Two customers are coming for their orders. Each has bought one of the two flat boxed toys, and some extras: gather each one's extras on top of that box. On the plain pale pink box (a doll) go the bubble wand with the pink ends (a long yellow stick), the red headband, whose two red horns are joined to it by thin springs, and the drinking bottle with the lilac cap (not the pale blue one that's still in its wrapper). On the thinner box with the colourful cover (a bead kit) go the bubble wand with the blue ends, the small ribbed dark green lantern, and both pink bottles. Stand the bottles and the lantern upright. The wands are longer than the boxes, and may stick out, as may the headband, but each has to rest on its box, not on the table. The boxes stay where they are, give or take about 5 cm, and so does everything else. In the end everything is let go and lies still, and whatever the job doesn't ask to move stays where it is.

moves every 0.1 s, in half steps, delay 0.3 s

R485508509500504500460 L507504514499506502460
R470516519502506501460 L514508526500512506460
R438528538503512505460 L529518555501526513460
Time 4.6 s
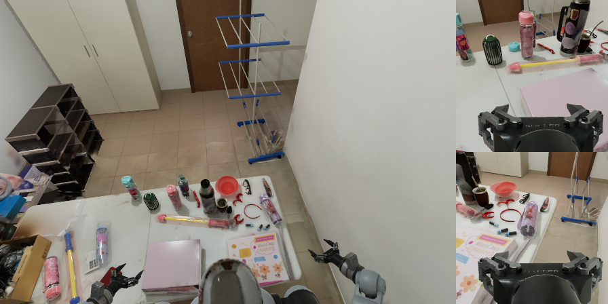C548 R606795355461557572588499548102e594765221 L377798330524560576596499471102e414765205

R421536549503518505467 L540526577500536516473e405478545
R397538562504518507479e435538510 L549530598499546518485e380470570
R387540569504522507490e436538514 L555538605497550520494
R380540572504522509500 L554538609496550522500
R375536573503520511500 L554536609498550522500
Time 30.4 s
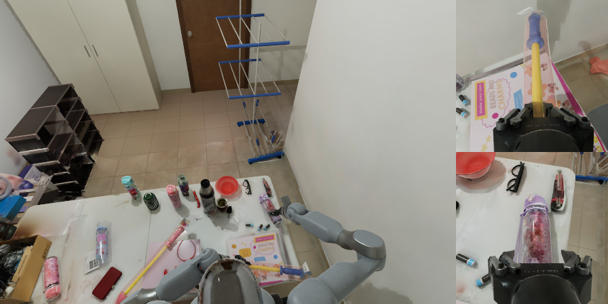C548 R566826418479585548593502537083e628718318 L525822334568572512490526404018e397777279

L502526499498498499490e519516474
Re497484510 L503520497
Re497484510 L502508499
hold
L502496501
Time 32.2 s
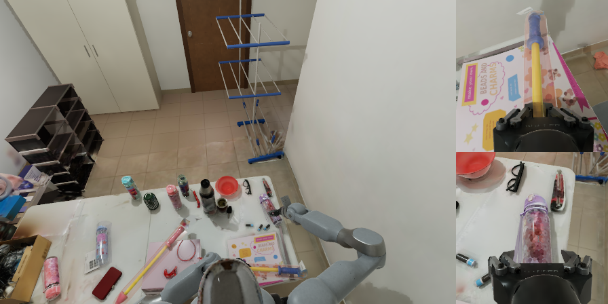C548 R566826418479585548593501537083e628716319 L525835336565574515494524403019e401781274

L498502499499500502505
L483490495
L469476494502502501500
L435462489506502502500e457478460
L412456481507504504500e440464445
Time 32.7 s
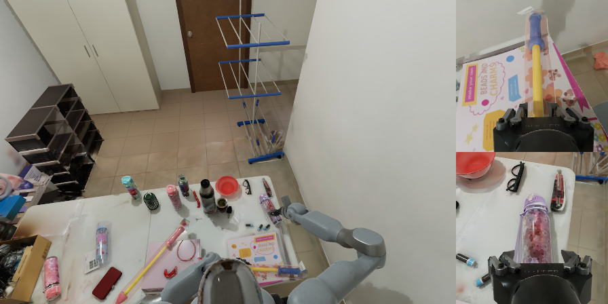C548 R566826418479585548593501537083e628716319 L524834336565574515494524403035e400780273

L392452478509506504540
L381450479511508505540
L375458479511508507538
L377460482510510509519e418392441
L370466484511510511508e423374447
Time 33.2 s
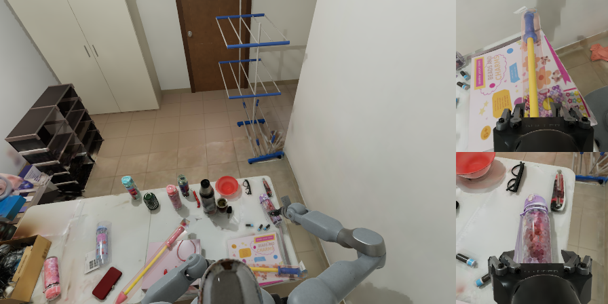C548 R566826418479585548593501537083e628716319 L503825332564575516490529405055e385768263

L370468484511510511500
L367472488509512515500
L368474490506514516500
L365476493506514518500
L359482494505514520500e533216604
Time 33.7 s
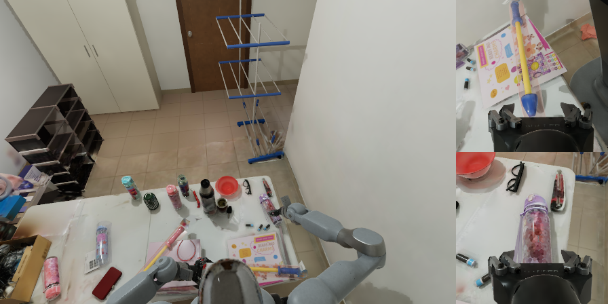C548 R566826418479585548593501537083e628716319 L470815327559578518479537410083e364732253

L352488496502516525500e553306557
L351490500501516527500
L354490513503516530500
L353492515500516531500
L353496515500516533500
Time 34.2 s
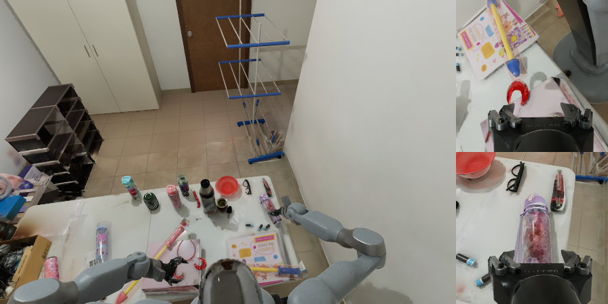C548 R566826418479585548593501537083e628716319 L436808326549586514460536416083e364673268

L351502517499516537500
L353510515498514539500
L355514518498514539500e500504508
L356522512500512539500e492514508
L360528513502510540500
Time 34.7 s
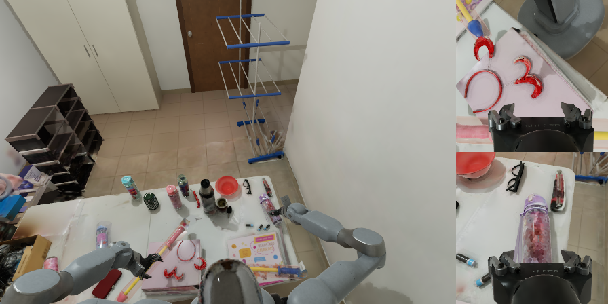C548 R566826418479585548593501537083e628716319 L400807329524597507438521424083e371660270

L363534503502510540500
L363536501504508538500
L363538493505506536500
L361538486503508536500
L362534482503508534500
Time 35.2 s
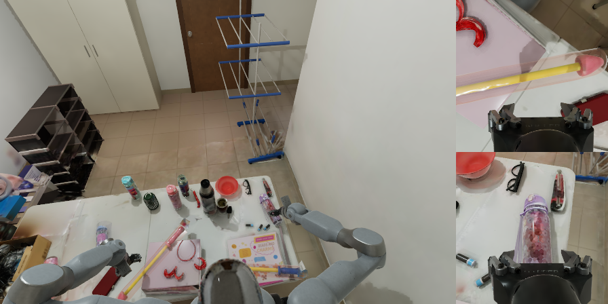C548 R566826418479585548593501537083e628716319 L364813332489599508426497433083e370663274

L361530480504506532500e478544496
L360526473504508530500e479542492
L357520471505508528500
L356512466505510526500
L354506464505510526500
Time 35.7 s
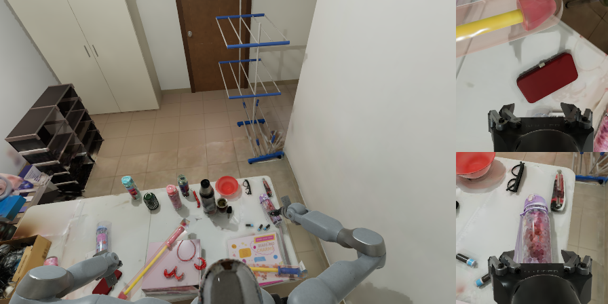C548 R566826418479585548593501537083e628716319 L330822329461591515424477439083e366672276

L355502460504510524500
L355498460503512521500
L351494461503512521500
L351492461503510519500
L363494464504508518500
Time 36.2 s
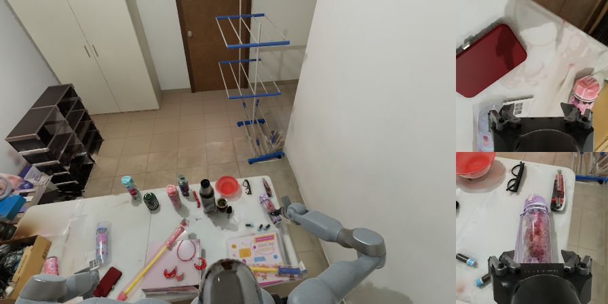C548 R566826418479585548593501537083e628716319 L297825322445580525424464446083e362682273

L369494472504508516500
L408500488503506511500
L436500491500502508500
L470498503
L484494498
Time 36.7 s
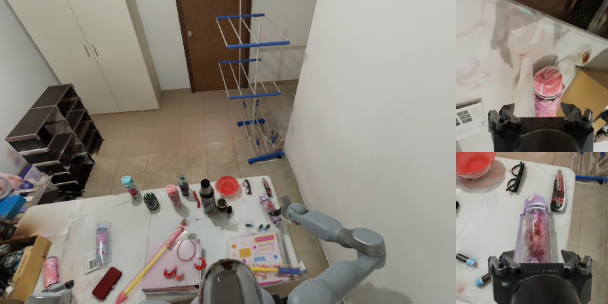C548 R566826418479585548593501537083e628716319 L266827314438572533424456453083e358696266

L494496500
L496498499
L496498499
L497498497
L497498497
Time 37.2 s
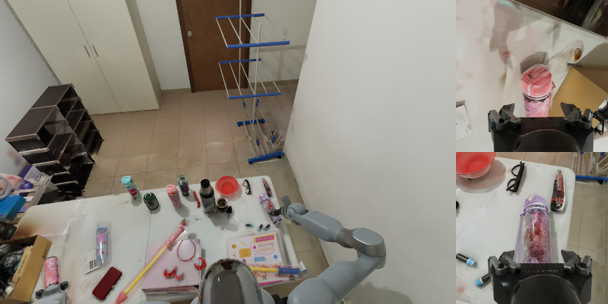C548 R566826418479585548593501537083e628716319 L261827314437570533424454453083e358704260

L497498497
L484516504500498500500
L475532510
L459542514504494501500
L446540523506494502500
L451530520506494502500
L456520509503494503500
L468514502499496502460
L480514497500496500460
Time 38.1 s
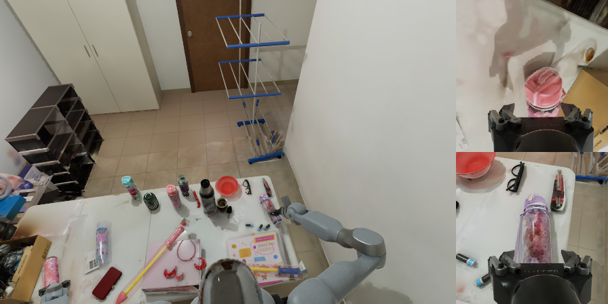C548 R566826418479585548593501537083e628716319 L255838318438571533424455454083e361727250

L488506497500498500460
L495504495500500500460
L499504496500500500460
L499504496500500500460
L503492497
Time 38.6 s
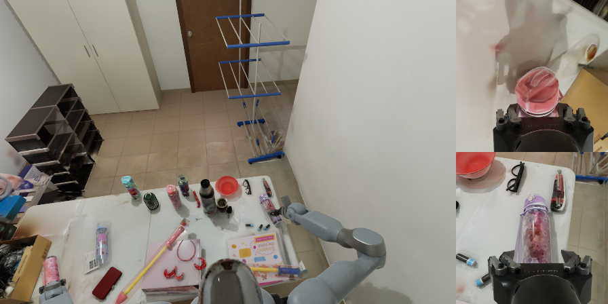C548 R566826418479585548593501537083e628716319 L249840320437570533425455452064e363737255

L507478498
L523460506504500499490
L539450517509502496490
L548464521507506496490
L547478519507504496490
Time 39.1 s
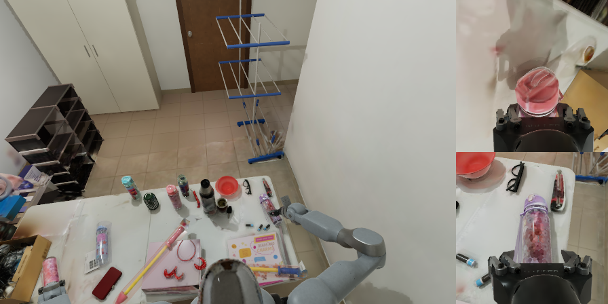C548 R566826418479585548593501537083e628716319 L250837319437570532425456450064e362733253

L528492510
L511498505
hold
L496496501
L495494503
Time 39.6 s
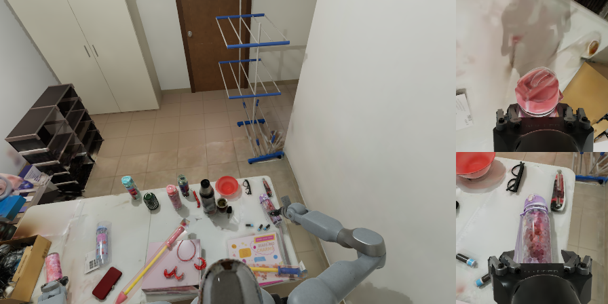C548 R566826418479585548593501537083e628716319 L258830321440570537423461449064e359716251

L495494503
L495494503
L495494503
L514486508504502499490
L534476513509502496490
L571478523511504490490
L562494508504506491490
L576496495504506491490
L603482502517502484490
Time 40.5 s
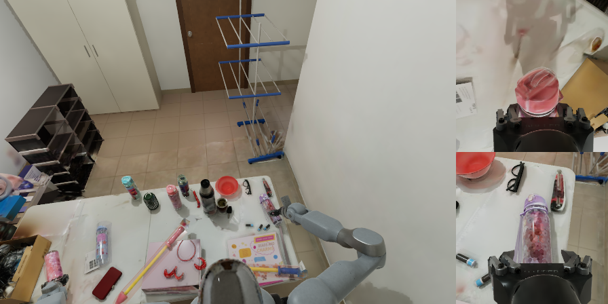C548 R566826418479585548593501537083e628716319 L262825325441568542423467446064e358706257

L634472527521506476490
L639476522519506474490
L642478519517506474490
L639476520518504472490
L636474524518504472490
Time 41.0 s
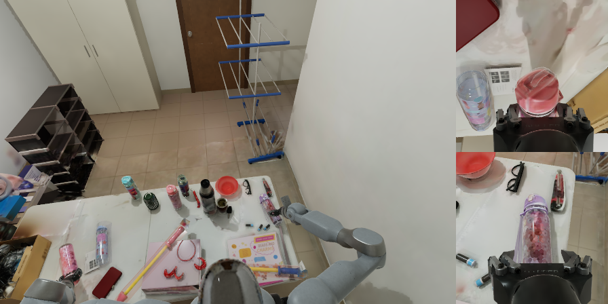C548 R566826418479585548593501537083e628716319 L286818330452568555417485446064e361685274

L636472524514504471490
L635470523513506468490e515454475
L634466525513506468490e516456471
L633468523510504470490
L636466524506504469490
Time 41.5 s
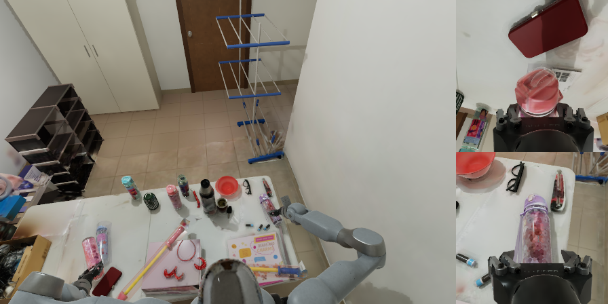C548 R566826418479585548593501537083e628716319 L320810337472568567415515450064e366672274

L636466524505506466490
L636466524505506466490
L633466521502504468490e516470477
L637466522500506467490e516472479
L636464524498506467490
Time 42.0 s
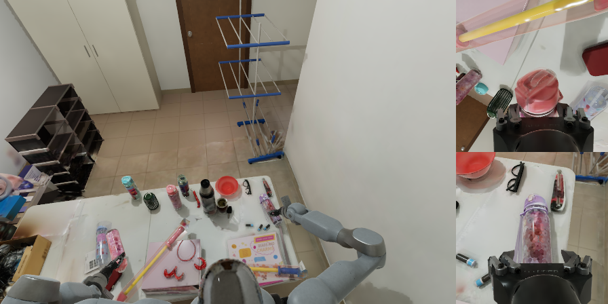C548 R566826418479585548593501537083e628716319 L353801344494568573421542455064e370661270

L638466524497506466490
L638466524497506466490
L639472520492506467490
L639474520490508466490
L640476518490508466490
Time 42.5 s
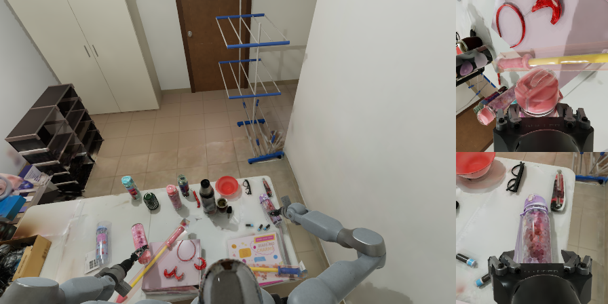C548 R566826418479585548593501537083e628716319 L387793350517567572435563457064e374655266

L639480516488506468490
L643484515485506469490
L643486513483508469490
L644490509479508470490
L642492511479508472490
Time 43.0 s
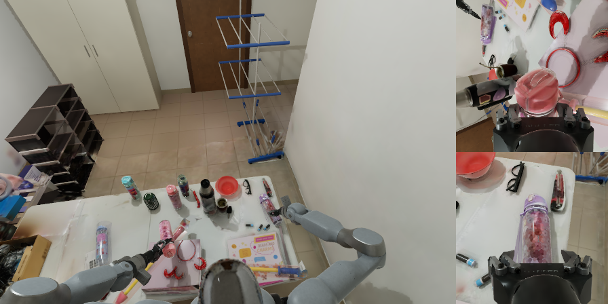C548 R566826418479585548593501537083e628716319 L421787355540566564453574452064e372658265

L644492509479508472490
L640496510476508473490e460626541
L635498513473506476490e496564600
L637500515471506478490
L642504511470510482490
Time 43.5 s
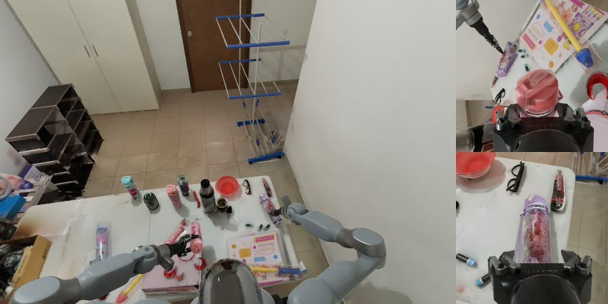C548 R566826418479585548593501537083e628716319 L458787357560565547469573439064e364677272

L636508511469510484490
L633508514467508485490e575514631
L630508516466508489490e579526618
L630508516465508491490
L630508518465508493490
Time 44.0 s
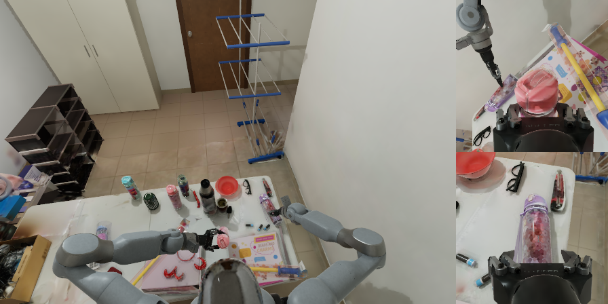C548 R566826418479585548593501537083e628716319 L493788359574563524476557421064e376681307

L629512520464508497490
L628514523463506499490
L626520525464506503490e616560572
L619528527465506505490e617572560
L594530529474504504490
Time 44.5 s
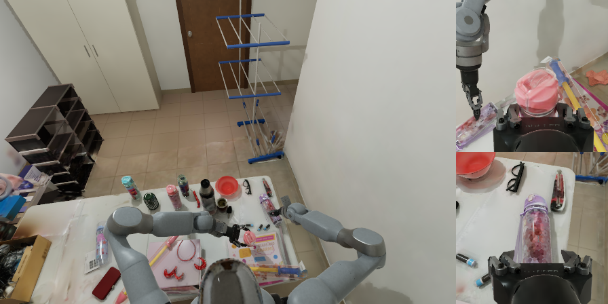C548 R566826418479585548593501537083e628716319 L528791359578562495472527408064e401688334

L567532528482502504490
L535530524491498504490
L521524514496498501490
L508520508
L505516503
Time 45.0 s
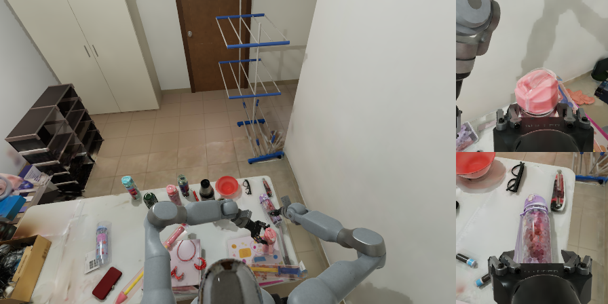C548 R566826418479585548593501537083e628716319 L552798361575562475466502406064e426702347

L499514504
L495514505
L493514504
L493514504
L493514504
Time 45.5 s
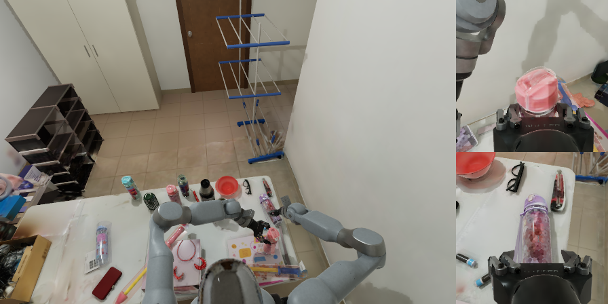C548 R566826418479585548593501537083e628716319 L555800362575560474466501406064e430705347

L493514504
L493514504
L493514504
L493514504499498504525
L491514504499498504525
L491512504499500502521
L496504501500500500507
L481492508
L468480512
L443458520501496502500
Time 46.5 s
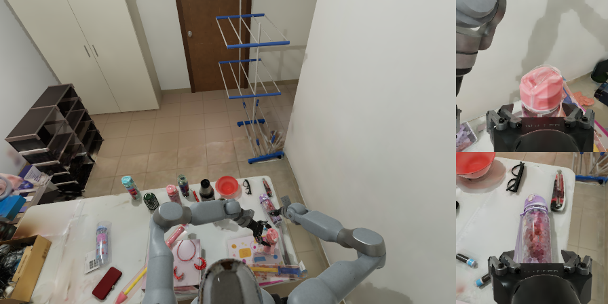C548 R566826418479585548593501537083e628716319 L555801363574561474466500406087e429705347

L426442522501494502500
L408430526503490503500
L401428523503486505500
L397428522501482504505e400452447
L395432520501480504505e402460439
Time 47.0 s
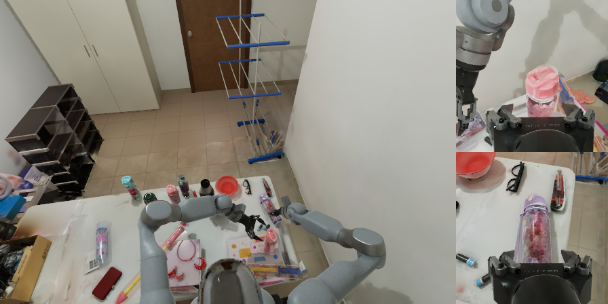C548 R566826418479585548593501537083e628716319 L542791368575563477470501404087e418697344

L395434522503478505500
L394434524503478505500
L390446527503474503500
L385454530503472503500
L382468531502468501500
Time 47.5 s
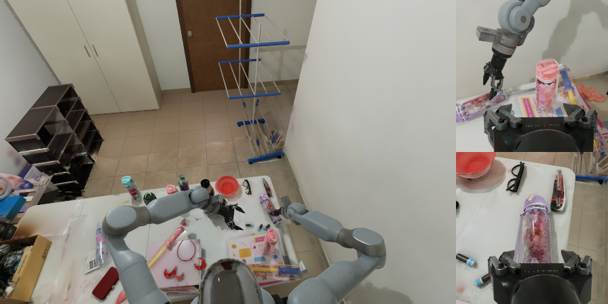C548 R566826418479585548593501537083e628716319 L514773376574566493489502401091e394685329

L383478535502466499500e425520414
L377498536501462496500e430534413
L381504537500462492500
L378512532500462494500
L374512531499460496500
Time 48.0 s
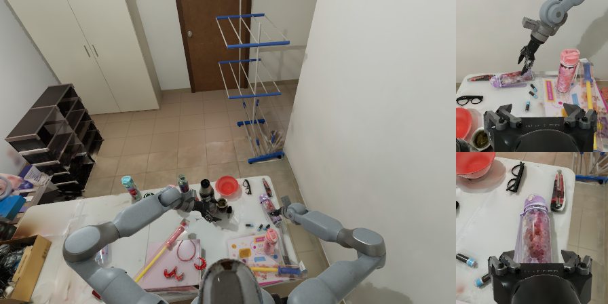C548 R566826418479585548593501537083e628716319 L483764386573567517518505402092e374683307

L375512525499460498500
L374514523499460498500
L377520528499462498500
L378526532499462498500
L381540543501464498500
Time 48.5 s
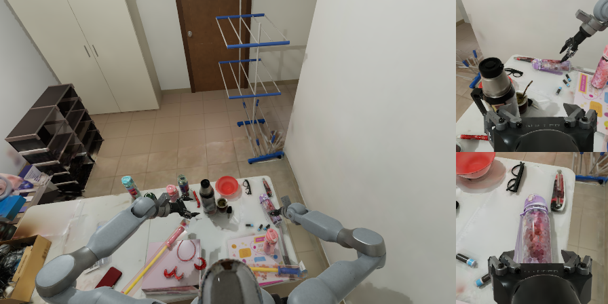C548 R566826418479585548593501537083e628716319 L450766395564564542552504415092e363692286

L386552548501466498500
L393566554499468496500
L397572562501468496500
L404582566501470498500
L412584568501474498500
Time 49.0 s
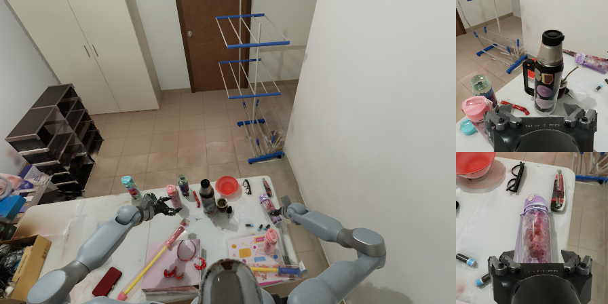C548 R566826418479585548593501537083e628716319 L421775406550562561576502435092e360697278

L425580565502478499500
L434576563502480499500
L460558549500486500500
L477540539501492502500
L490516522
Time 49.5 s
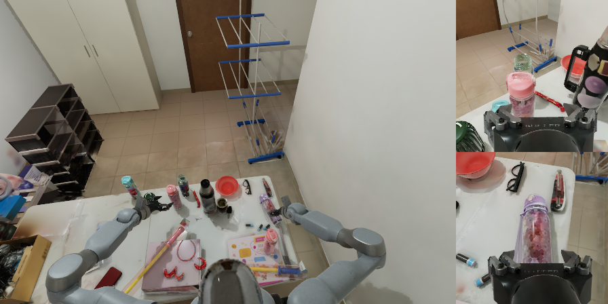C548 R566826418479585548593501537083e628716319 L401794423537559572589500455092e363700291

L490508506
L494500500
hold
hold
hold
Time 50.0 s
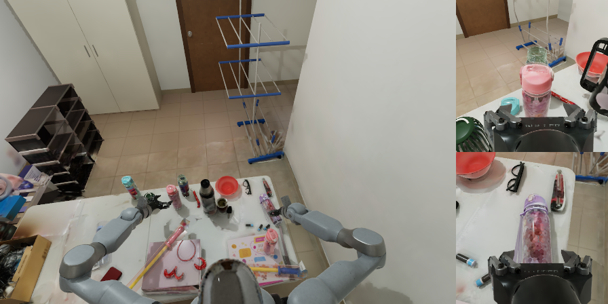C548 R566826418479585548593501537083e628716319 L397800429533559574591501459092e366703299

L503510511
L509520521
L517532538
L518538548
L517536546498500499500
L508530539e538508553
L500522531e532500544
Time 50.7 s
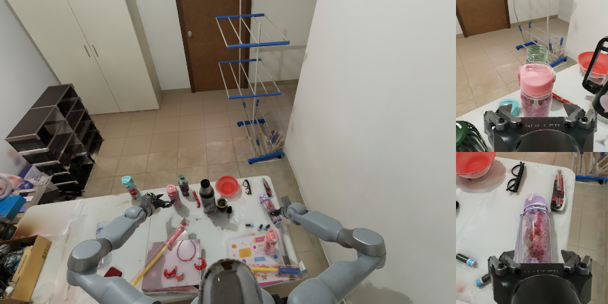C548 R566826418479585548593501537083e628716319 L401805435533559574591500459092e369705305

L501518521
L498512516501498502460
L501514511500500500460
L500508506500500500460e512496516
L497502503500500500460e508492510
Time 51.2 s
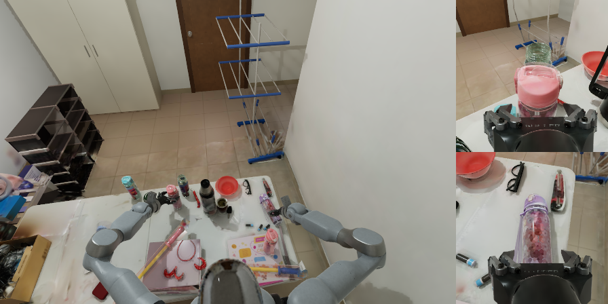C548 R566826418479585548593501537083e628716319 L404811443533559574591500459087e377708316

L498502499499500502460
L498502499499500502460
L501486496
L503472495
L513454489500504500490
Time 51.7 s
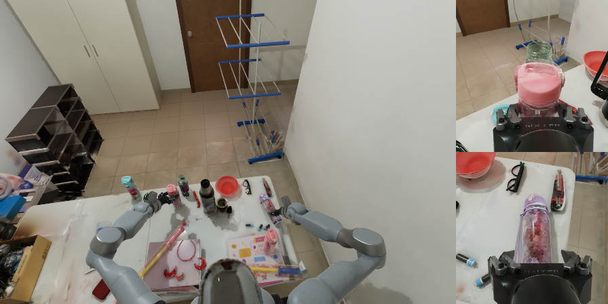C548 R566826418479585548593501537083e628716319 L404812444533559574591500459064e378708318

L522448479
L525456478501504498490
L528468479501506498490
L516488486e499480496
L505494497e503488503
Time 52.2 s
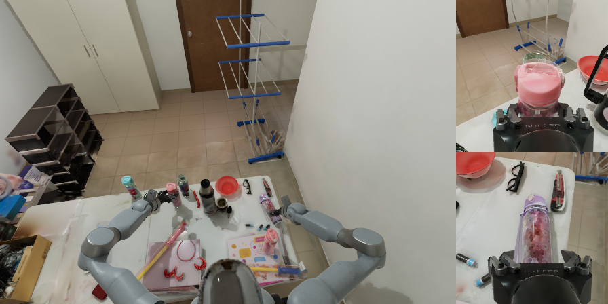C548 R566826418479585548593501537083e628716319 L407803442534559574591500458064e376702314

L500500500
hold
hold
L515482490499504502490
L528468479499506502490
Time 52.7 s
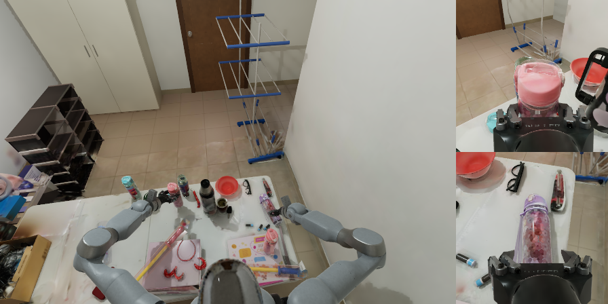C548 R566826418479585548593501537083e628716319 L409801439535559573590500456064e374698312

L550448459500508500490
L567442441498512499490
L589434428499518498490
L599432421500520500490
L603440415500520500490
L611446416499522498490
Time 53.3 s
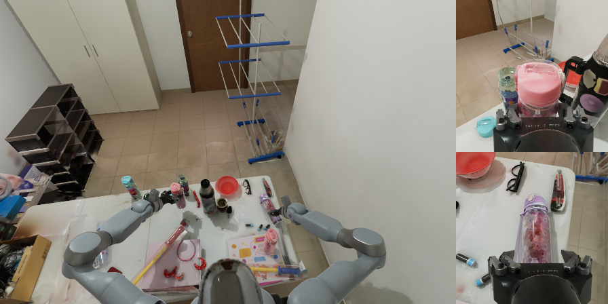C548 R566826418479585548593501537083e628716319 L420790430540560570587500450064e371692305

L615460417498526499490
L616468419500528500490e492498481
L622486422500532500490e501502504
L627496428501536498490
L629500433498540499490
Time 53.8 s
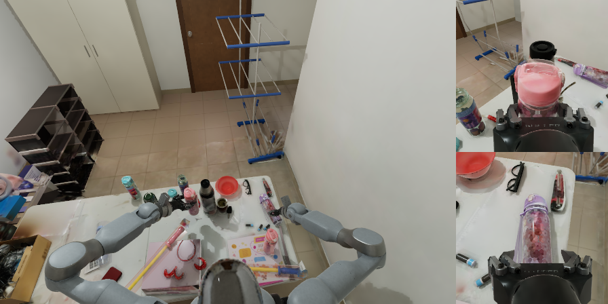C548 R566826418479585548593501537083e628716319 L446776410553560560575501434064e368685296

L628494437498542501490
L627500442500538500490
L624510444500532500490
L622530439500526500490
L623536441501522498490e546526568
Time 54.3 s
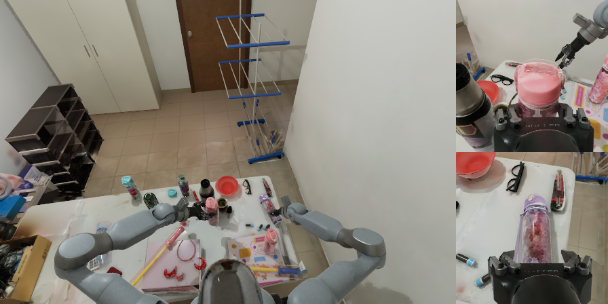C548 R566826418479585548593501537083e628716319 L478775393570560539549500413064e373683305

L617550440498520499490e550538571
L616554444501518498490
L611560449501516498490
L603568453498514499490
L579560469501510498490
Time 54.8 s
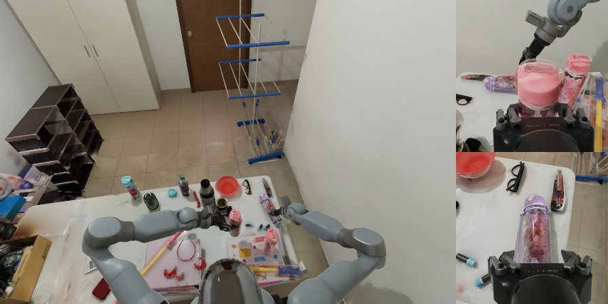C548 R566826418479585548593501537083e628716319 L509784379576560523529500404064e386687322

L555552479501508498490
L531544492
L521536497
L510526503
L504520501
